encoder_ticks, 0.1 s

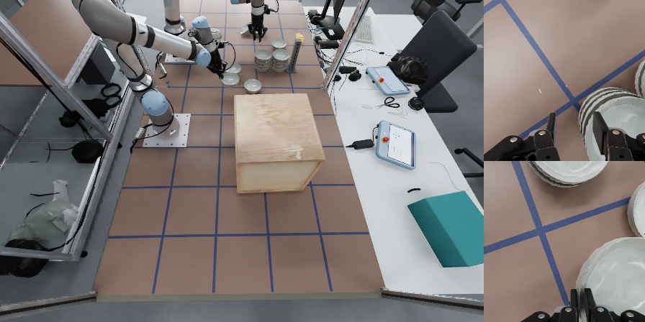R joints 125 -94 130 -137 -104 -38, 316 -66 142, 27 -8 -96, 92 -28 28, 10. L joints -89 -101 -106 -58 93 -55, 552 266 175, 8 7 -99, 83 -56 3, 39. Camera 415 -1128 997, 2 48 -88, 100 -1 2
3470,983,3530,488,866,1611,10,1034,901,840,1390,3110,1427,39

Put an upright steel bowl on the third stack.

3584,1089,3358,544,869,1579,0,1180,861,847,1492,3029,1437,40
